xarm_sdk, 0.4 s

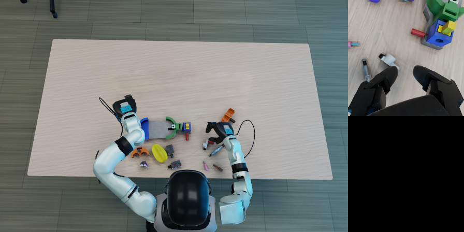R 318 -119 77, -10 53 -84, 92 37 13, 25, tips -11 66 126, -10 97 124, -47 42 56. L 351 232 256, -1 0 -100, 98 19 -1, 94, tips 19 25 124, 20 136 130, 46 40 54. Camera 59 57 1200, 30 0 -95, 3 -100 1
right.set_servo_cartesian([318.3, -118.5, 77.3, 171.4, -31.5, 116.6])
right.set_gripper_position(217)
right.move_thumb(-10.9, 65.7, 125.9)
right.move_index(-10.2, 97.3, 123.7)
right.move_middle(-46.9, 42.3, 55.6)
left.set_servo_cartesian([351.2, 232.1, 256.4, -179.3, -0.4, 100.7])
left.set_gripper_position(850)
left.move_thumb(18.7, 24.8, 124.2)
left.move_index(20.5, 135.6, 130.1)
left.move_middle(45.8, 39.6, 54.1)

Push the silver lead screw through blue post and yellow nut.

right.set_servo_cartesian([278.4, -194.5, 37.7, 179.4, -1.5, 127.4])
right.set_gripper_position(331)
right.move_thumb(-11.4, 62.7, 126.5)
right.move_index(-11.0, 100.0, 124.4)
left.set_servo_cartesian([351.2, 232.0, 256.5, -179.4, -0.4, 100.8])
